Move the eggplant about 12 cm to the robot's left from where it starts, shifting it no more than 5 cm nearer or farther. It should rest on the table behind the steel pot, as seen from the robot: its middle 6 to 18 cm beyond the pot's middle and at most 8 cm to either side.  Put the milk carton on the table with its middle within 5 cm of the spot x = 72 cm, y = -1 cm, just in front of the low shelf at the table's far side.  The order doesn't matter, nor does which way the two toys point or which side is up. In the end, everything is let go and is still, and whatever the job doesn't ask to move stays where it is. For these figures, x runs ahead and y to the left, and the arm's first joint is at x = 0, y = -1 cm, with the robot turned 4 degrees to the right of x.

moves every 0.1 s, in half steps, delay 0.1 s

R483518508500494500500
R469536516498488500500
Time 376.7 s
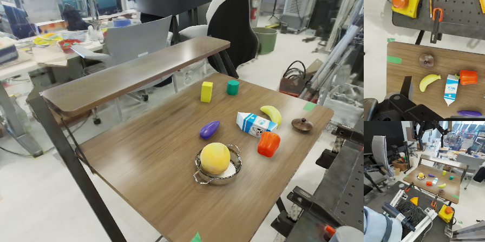C536 R586509341515598513443519420087e662425251

R435570530496470501500
R411600542494454499500
R393620551489438498500
R389632558489428498500
R386634565487418497500
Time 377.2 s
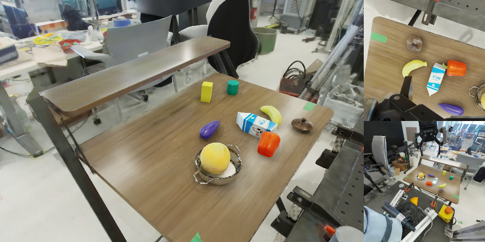C536 R574522345510599513462516409087e653421261

R383630568487412497500
R378626573487408499500
R374626574487406499500
R373628572487406499493
R371630571485408499493
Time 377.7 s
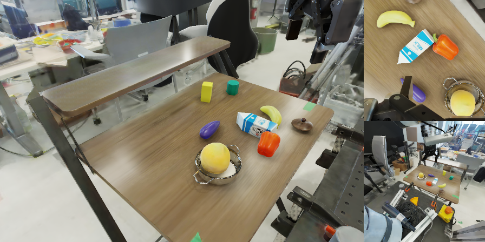C536 R555546355505600509516508402087e631419284

R369634569486412501492
R369636569488418501500
R372640566490426502494
R375642563490434502500
R395632559493454504493
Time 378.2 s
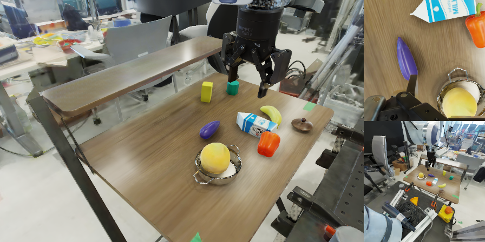C536 R535569364503600502564500423076e606430303

R408620553493472506500
R430590542495486505494
R446564532497492505500
R461532524499496506500
R471512517499496506500
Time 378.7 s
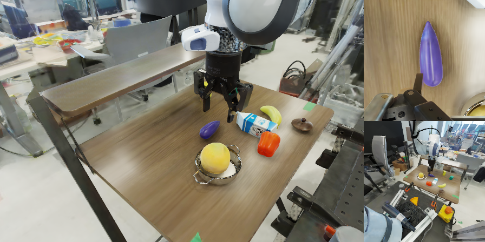C536 R524589370503600500575497434067e592445315

R481500513499498506500
R486494510
R487494507
R489496507
R491498506
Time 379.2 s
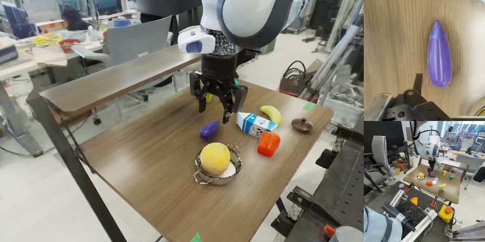C536 R521590371502600500575498434067e591447317

R495500503
R496500501
hold
hold
hold
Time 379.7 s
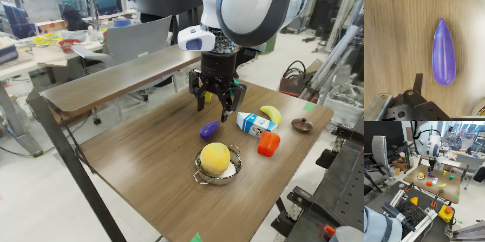C536 R521590372500600499576499434067e592447317

hold
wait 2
R498516507500496500500
R494532510500494500500
R493548512500492500500
R493558512500492500500
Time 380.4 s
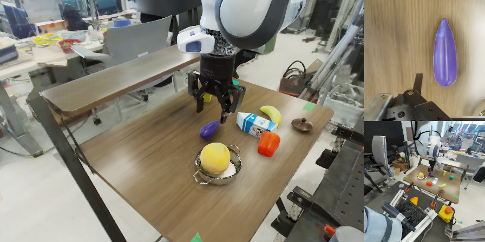C536 R520591372500600499577499436067e591448318

R494556510502494500500
R496550507
R497538505
R498528507
R499518506
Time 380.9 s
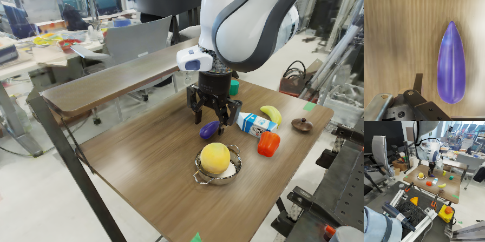C536 R519601373500600499578499437067e588455321

R499512506
R501506506
R501502506
R501500506
R503500503
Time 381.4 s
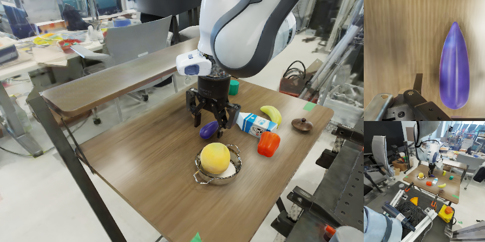C536 R519603373500600499578499437067e587456322

R503500503
R503500503
R503500503
hold
hold
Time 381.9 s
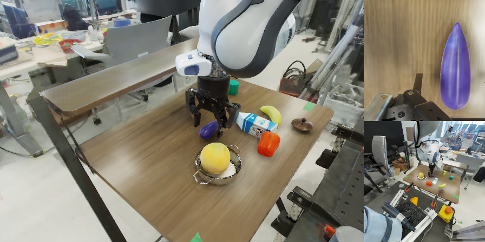C536 R519603373500600500579500439067e587456322

R502500501500502498460
R502500500500502498460
R500500500500502498460
R501500498500500498460
R501498498498500499460
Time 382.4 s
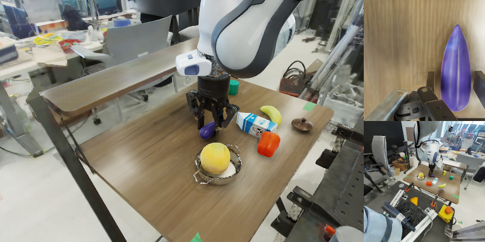C536 R519603374500600500579500439039e587456322

R501498498498500499466
R501500498498500499473
R503500497498500499474
R501500498498500500474
R499474496
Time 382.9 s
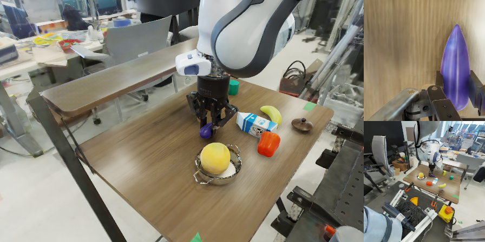C536 R519603374501600500579499438027e587456322

R499450496
R466426471
R437406445
R406420420
R390446405
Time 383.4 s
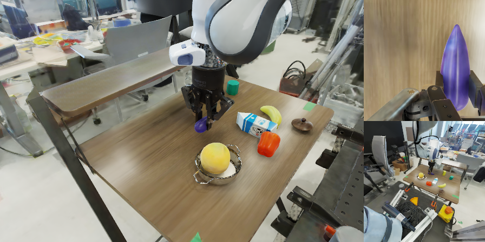C536 R514595371500600499579499438027e587454320

R397486408
R408518419
R436548450
R457566474
R476566494
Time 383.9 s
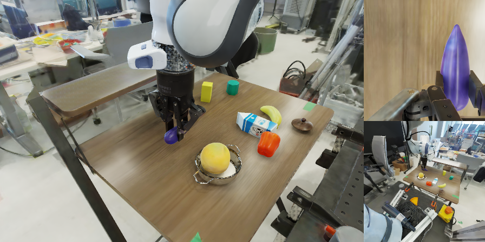C536 R497593355500600498579499439027e581455313

R485558506
R487540507
R485524508
R485512508505500503490
R487504505505500505490
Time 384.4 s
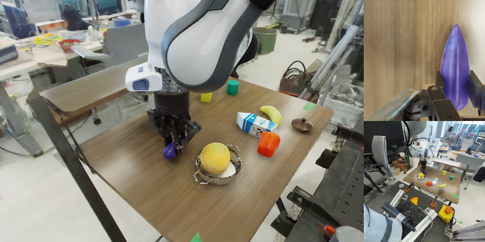C536 R497602355503600497579496438027e578461315

R489502505505500505490
R491500504505500503490
R491500504505498503490
R492502502
R494502499
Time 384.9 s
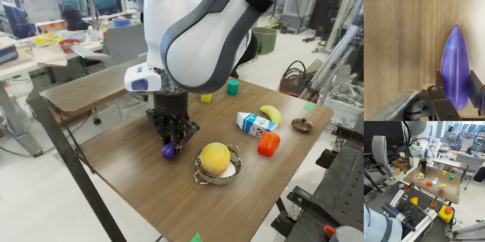C536 R496602355502600498579498438027e577462315

R496502499
hold
hold
hold
hold
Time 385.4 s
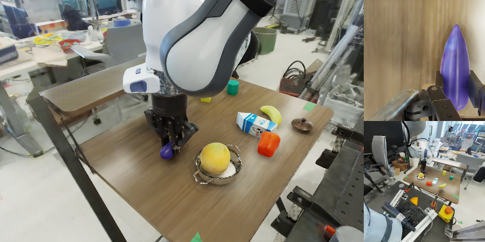C536 R495603355501600500579499439027e577462314

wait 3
R500498500500500500527
R500498500500500500527
R500496500500500500527
R500496500500500500518
R501496498500500500509
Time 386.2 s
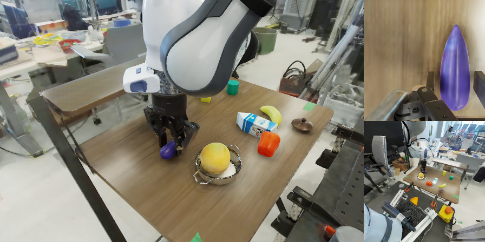C536 R495602355501600500579499439048e577462314

R501494498
R501472498
R501450498
R517406504500522500500
R539372507498542499500
R582386515497568497500
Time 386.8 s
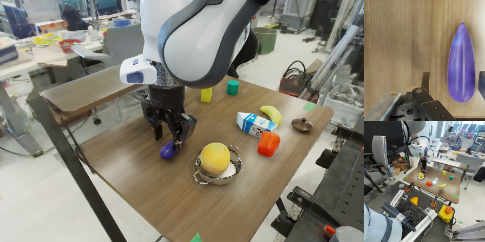C536 R493597357499600501576501435053e578459313

R620412518495584497500
R640450517493594498500
R643478514493598498500
R633490513494600499506
R622492511496600501506
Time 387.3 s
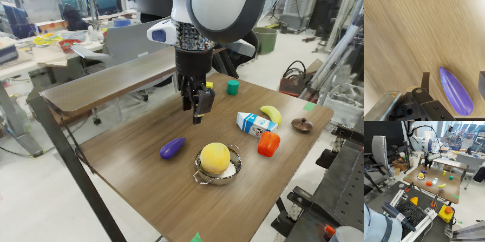C536 R510585366501600501533501406054e586447310

R616492511497600503508
R614490511497602503500
R617498515497602505507
R622504518497602505500
R617516517497590505507
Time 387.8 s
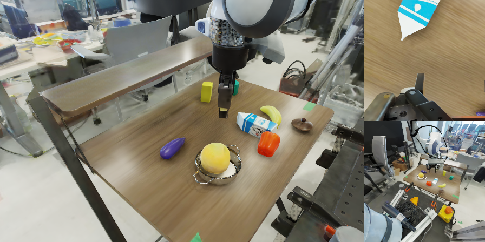C536 R530586373502600500470501405066e590443309

R612526514499580502500
R586524506497558503508
R564520499497542505500
R535510493497524505500
R520506491497514505500
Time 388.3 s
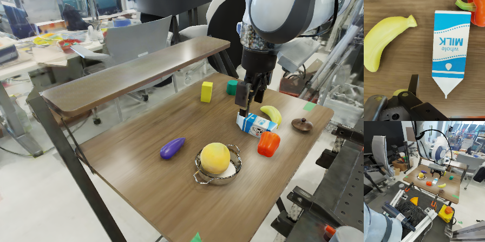C536 R547590378502600500435501424075e592442311

R509502487497508503500
R507500488497506503500
R507500488497506503500
R507500488
R505500488
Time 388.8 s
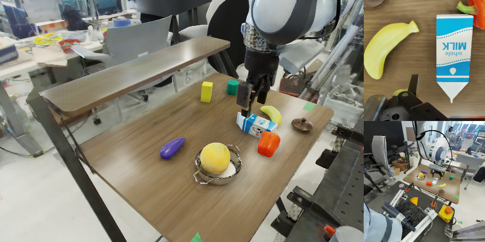C536 R548590378501600500431501427075e593442311

R504498491
R502496493
R501494496
R499494496
R498496499
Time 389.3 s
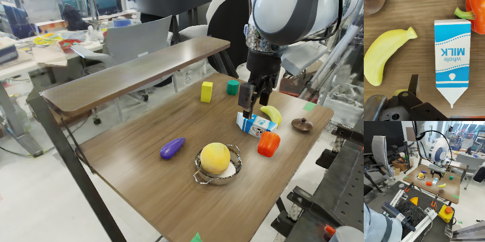C536 R549591377501600499430500429075e593441311

hold
hold
hold
hold
R502520501
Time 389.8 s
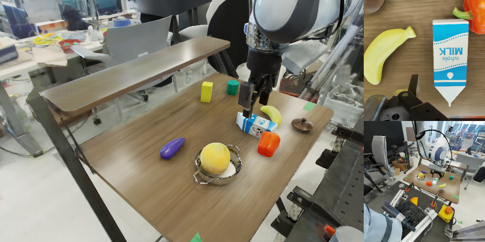C536 R549590377500600499430499428075e593441311

R504538501500498500500
R504552501
R503564505
R501562506
R498554509
